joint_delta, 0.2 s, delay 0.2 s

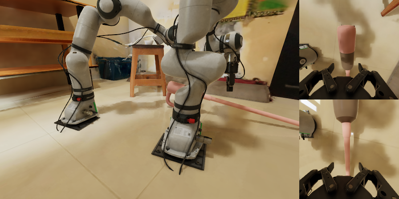R joints -12 -2 -10 -139 -13 124 -106, 375 -519 167, -26 -9 -96, 97 1 -26, 89. L joints -44 24 -15 -95 1 124 -147, 365 -270 241, -1 -13 -99, 100 -3 -1, 89. Camera -586 -405 415, 86 39 -34, 41 -91 0

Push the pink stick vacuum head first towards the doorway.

R500501500500500500500500 L500503500505500498500500
